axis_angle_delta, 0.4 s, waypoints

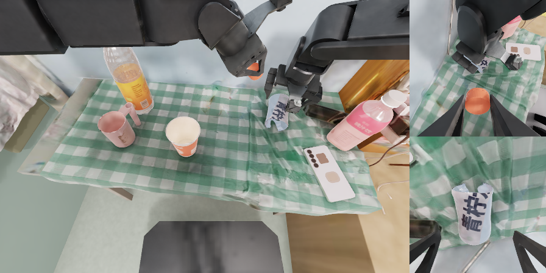R 580 -207 113, 8 -1 -100, 32 95 2, 92. L 538 -80 264, 22 -62 -75, -95 -31 -2, 31. Base. Camera 220 23 521, 50 0 -87, 0 -100 0

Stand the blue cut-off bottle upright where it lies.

right position: 0.0 -0.4 -0.3; rotation: -0.86 -0.28 0.44 1.1; gripper: 9.3
left position: 0.0 -1.1 -0.7; rotation: -0.78 -0.02 0.62 0.1; gripper: 0.0
base: 0.0 0.0 0.0
